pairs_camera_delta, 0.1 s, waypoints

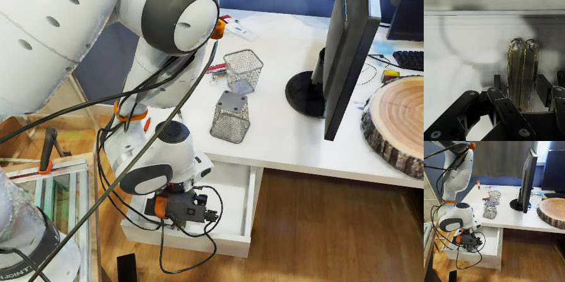R -81 200 968, 0 64 77, -99 -11 10, 46. Camera 745, 0 -64 -77

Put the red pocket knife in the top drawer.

position x=+0 y=-7 z=-8 rotation rx=+0.1 ry=-0.1 rz=+0.1 grip=+1
